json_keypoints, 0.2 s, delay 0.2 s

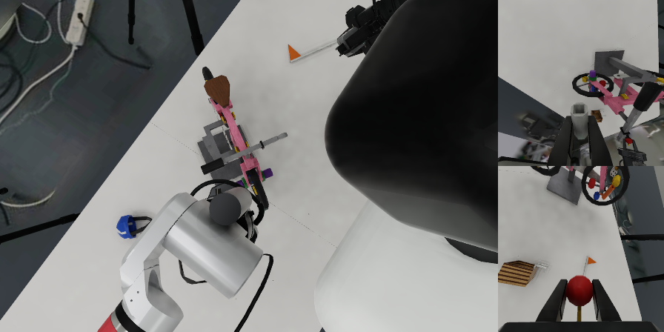R 222 -357 228, 42 29 -86, 90 -27 35, 34. L 209 111 310, 6 -11 -99, 85 -51 11, 19. Camera 187 109 928, 9 -13 -99, -82 -57 0
{"right": {"points": [172.2, -392.3, 331.0, 198.1, -349.9, 218.5, 246.3, -364.2, 237.0]}, "left": {"points": [202.0, 123.3, 429.5, 225.8, 100.6, 312.5, 192.7, 120.5, 308.3]}}

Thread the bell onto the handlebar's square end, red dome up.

{"right": {"points": [188.2, -336.4, 384.7, 211.3, -298.5, 272.8, 230.5, -299.4, 278.2]}, "left": {"points": [202.0, 123.2, 429.5, 223.8, 101.7, 312.2, 194.8, 119.2, 308.5]}}
